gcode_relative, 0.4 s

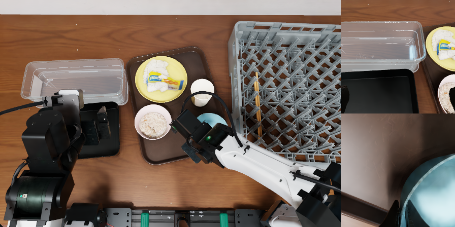R 232 -46 46, 26 4 -96, 69 -71 16, 6. L 264 249 236, 81 2 -58, 3 -100 0, 93. Camera 62 37 789, 34 0 -94, 1 -100 0

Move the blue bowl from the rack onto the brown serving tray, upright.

T1 G91 G1 X0.4 Y-0.1 Z-1.5 A0.0 B0.0 C0.0 S0.0
T2 G91 G1 X0.0 Y0.0 Z0.0 A0.0 B0.0 C0.0 S93.4
